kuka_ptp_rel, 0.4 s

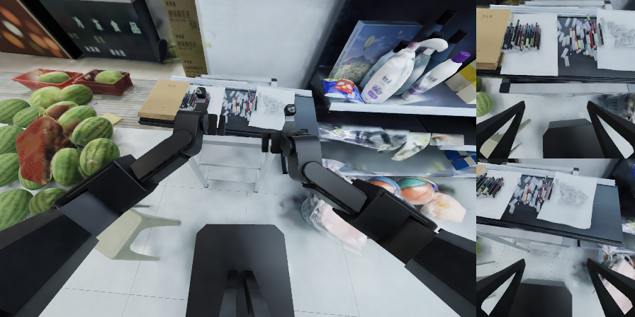R joints -21 25 53 -114 -13 -52 70, 531 -119 118, 70 6 -71, 9 -100 0, 99. L joints 30 -26 -50 104 26 47 -69, 591 139 117, 64 -5 -76, -8 -100 0, 99. Torso joints 27. Base. Camera 219 26 530, 48 0 -88, 1 -100 1

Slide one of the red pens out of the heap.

SET_base({forward 19.3, left 1.6, turn_left 0.00})
